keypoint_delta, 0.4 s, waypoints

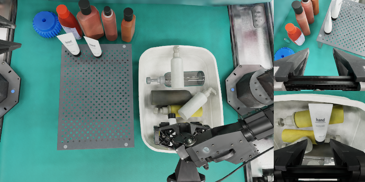R 151 588 -5, 6 97 22, -100 6 -2, 45. L -270 413 206, 68 68 27, 36 0 -93, 46. Camera 691, 5 98 18, 100 -5 0

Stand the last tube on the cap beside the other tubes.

R499532505505500500496501500 L500500500502501496498501504
